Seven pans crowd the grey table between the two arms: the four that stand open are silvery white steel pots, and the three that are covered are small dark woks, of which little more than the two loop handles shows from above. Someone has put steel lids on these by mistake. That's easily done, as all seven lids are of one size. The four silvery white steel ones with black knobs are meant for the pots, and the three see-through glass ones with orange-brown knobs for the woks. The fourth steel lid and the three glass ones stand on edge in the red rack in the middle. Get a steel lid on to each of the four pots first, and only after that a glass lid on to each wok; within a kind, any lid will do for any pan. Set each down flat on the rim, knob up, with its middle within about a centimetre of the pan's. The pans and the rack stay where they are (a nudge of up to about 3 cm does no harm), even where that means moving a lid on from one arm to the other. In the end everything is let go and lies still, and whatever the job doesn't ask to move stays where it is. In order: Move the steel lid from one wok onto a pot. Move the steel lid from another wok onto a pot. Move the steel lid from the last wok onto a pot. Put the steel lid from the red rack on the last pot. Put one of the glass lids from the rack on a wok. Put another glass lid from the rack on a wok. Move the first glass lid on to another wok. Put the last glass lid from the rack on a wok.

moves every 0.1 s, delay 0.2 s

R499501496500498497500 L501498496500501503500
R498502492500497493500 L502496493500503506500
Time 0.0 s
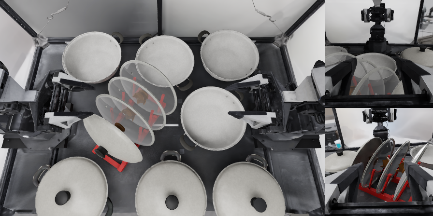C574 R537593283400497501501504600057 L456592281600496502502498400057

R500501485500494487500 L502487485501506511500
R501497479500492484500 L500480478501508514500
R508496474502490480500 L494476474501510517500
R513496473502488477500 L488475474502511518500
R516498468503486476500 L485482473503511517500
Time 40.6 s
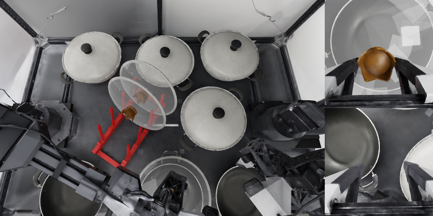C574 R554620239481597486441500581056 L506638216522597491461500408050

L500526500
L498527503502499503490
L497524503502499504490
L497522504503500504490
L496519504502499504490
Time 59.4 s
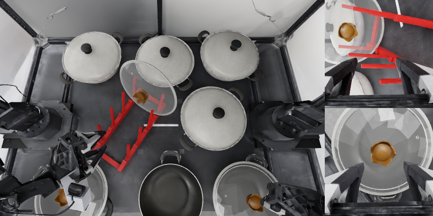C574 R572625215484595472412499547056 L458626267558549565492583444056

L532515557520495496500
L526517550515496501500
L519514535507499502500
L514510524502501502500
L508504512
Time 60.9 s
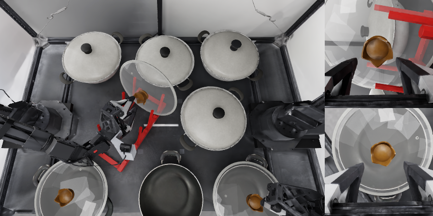C574 R572625215484595472412499547056 L474633294555527579499595469056

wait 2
L501500501
L502501502499501500500
L504502504
L505503507498501500500
L507504509497501500500
L508504509497502501500
L507504510498502501500
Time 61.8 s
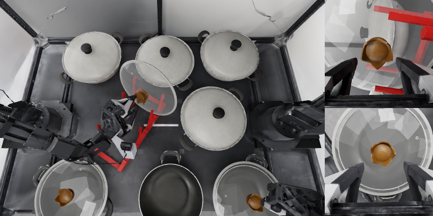C574 R572625215484595472412499547056 L476634295557528577499594467056

L507504510498502501500
L507503509498502501500
L507503508498502501500
L505502505
L504501504
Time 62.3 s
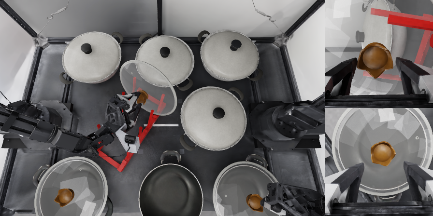C574 R572625215484595472412499547056 L479636299559531575496593464056

L502500502
L502500502
hold
hold
L501500501499500500474
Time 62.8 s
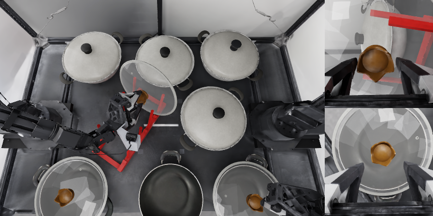C574 R572625215484595472412499547056 L479636300559531574496593464056

L501500501499500500474
L501500501499500500481
L501500500499500500481
L502492502499500500481
L503485504
L505467508
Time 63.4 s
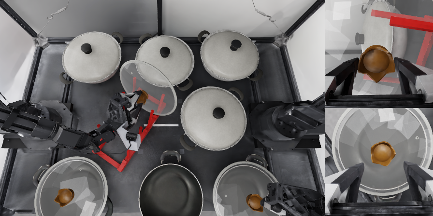C574 R572625215484595472412499547056 L479636300559532574495593464051

L508449511
L511429514500499496490
L513419514500499495490
L513419511499499494490
L511423508498499493490
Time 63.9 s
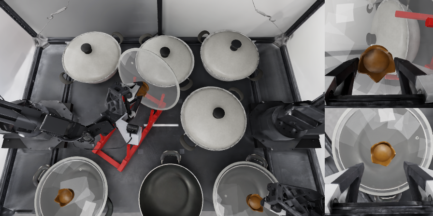C574 R572625215484595472412499547056 L482619305558535574491592463051

L513432497494498493490
L516438489491497492490
L519449477487497493490
L520460468484497495490
L524478452479499501490
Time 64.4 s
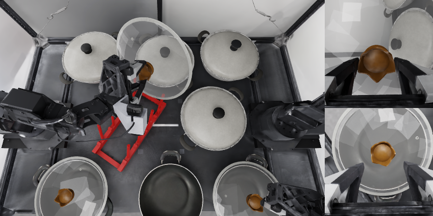C574 R572625215484595472412499547056 L487596305556540573498588452051

L526488442476501504490
L527501434474502509490
L527510429473504511490
L525519428474506514490
L523522429476508515490
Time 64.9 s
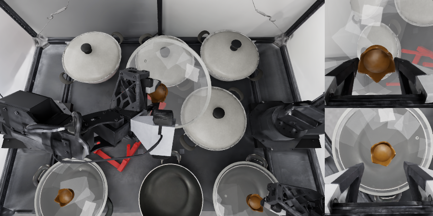C574 R572625215484595472412499547056 L498597282547570553491564424051

L520525431477509515490
L518526431478510515490
L516528431478512514490
L514529432479513513490
L511530432480512512490
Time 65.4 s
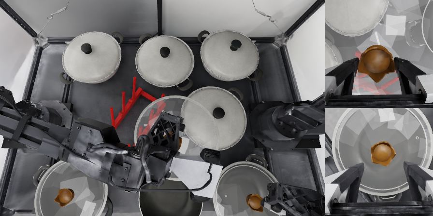C574 R572625215484595472412499547056 L506615254527594520470528409051

L508531434482512511490
L502529442488509507490
L497527452493507503490
L496516463496505500490
L496507472498503498490
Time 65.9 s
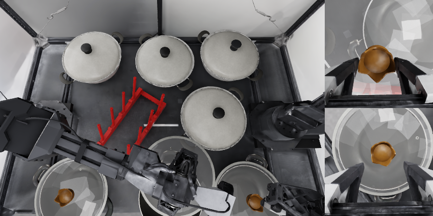C574 R572625215484595472412499547056 L509636232509600498456502410051

L497499483
L498493489499502498490
L499489493498502498490
L499487494498501497490
L500486494499501497490
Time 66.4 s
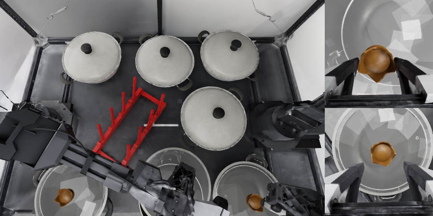C574 R572625215484595472412499547056 L508641226507600497455501411051

L500486494499501497490
L499486495499501498490
L500487495498501497490
L501487495498501497490
L501488496499501497490
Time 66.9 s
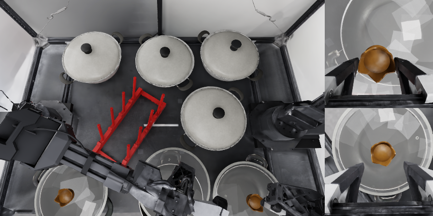C574 R572625215484595472412499547056 L508641225507600497455501411051

L500492499
L501494499
L501496500
hold
hold
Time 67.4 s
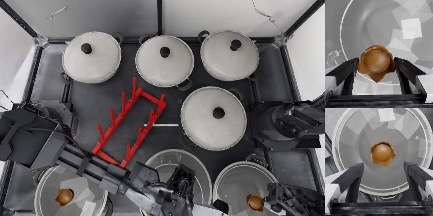C574 R572625215484595472412499547056 L508638224510599496454501411051

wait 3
L499500497
L498501494
L496503485
L494505478
L492511475
L492520476
L495526485
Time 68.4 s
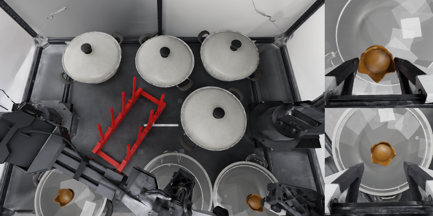C574 R572625215484595472412499547056 L507637219511599495454501411051

L497531494502500503490
L497533500502500504490
L498532503502499505490
L498528503502499505490
L497525503503499504490
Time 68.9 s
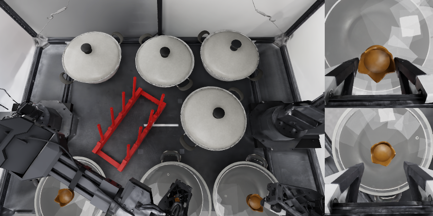C574 R572625215484595472412499547056 L506640214513599494453501412051

L498522504502499504490
L497522503502499504490
L497521502502499504490
L497521503502499504490
L498516503502500503490
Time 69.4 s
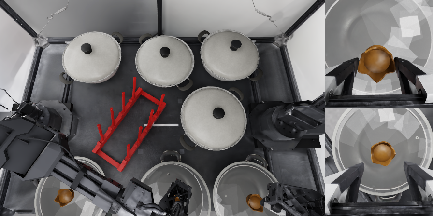C574 R572625215484595472412499547056 L506642214512599495454501411051

L499510502
L500504502
L500503502
hold
hold
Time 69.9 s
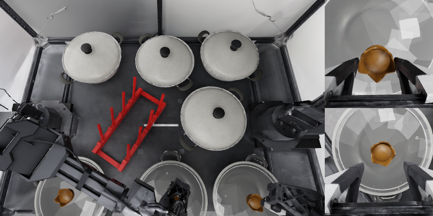C574 R572625215484595472412499547056 L505646215510599496454501411051

hold
hold
L500500500500500500514
L500499501500499500507
L500500500500500501505
hold
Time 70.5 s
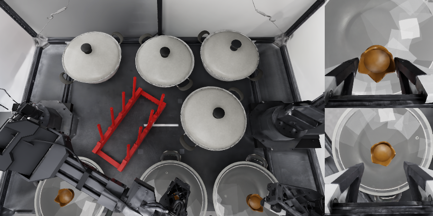C574 R572625215484595472412499547056 L506646215510599496454501411055

hold
hold
hold
hold
L499492500
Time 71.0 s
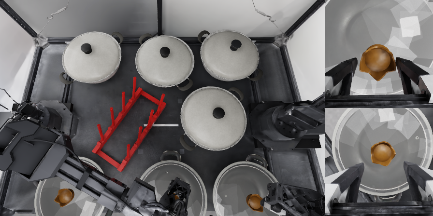C574 R572625215484595472412499547056 L506645215509599496454501411056

L498483500
L495472503
L493465504
L483460514499499498500
L475458522498498497500
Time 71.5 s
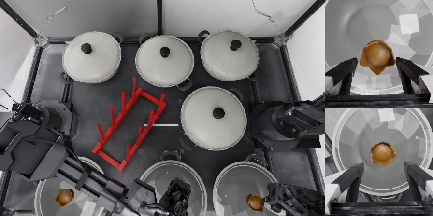C574 R572625215484595472412499547056 L504641216507600498454501411056

L461461534497497495500
L452466542496496494500
L452471542496495493500
L454477539496496492500
L465486528496497493500
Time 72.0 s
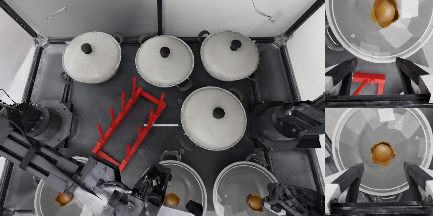C574 R572625215484595472412499547056 L489624229515599493458500409056

L474492520497498494500
L485499511
L492503505
L496506501
L497506501
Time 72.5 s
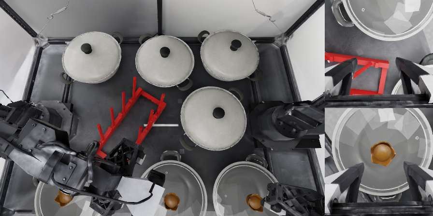C574 R572625215484595472412499547056 L479618237524597490461500408056

L497505501
L498503500
L499502501
hold
hold
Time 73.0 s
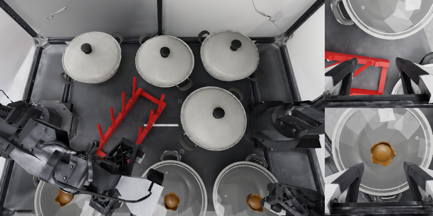C574 R572625215484595472412499547056 L478620237523597490461500408056

hold
hold
hold
hold
hold
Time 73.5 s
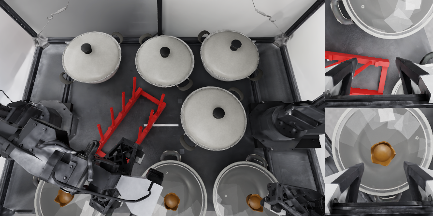C574 R572625215484595472412499547056 L478620237523597490461500408056

hold
hold
hold
hold
hold
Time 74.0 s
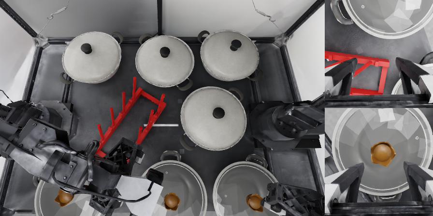C574 R572625215484595472412499547056 L478620237523597490461500408056

hold
hold
hold
hold
hold
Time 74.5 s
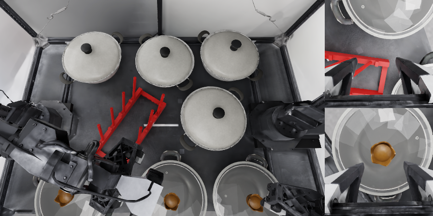C574 R572625215484595472412499547056 L478620237523597490461500408056

done
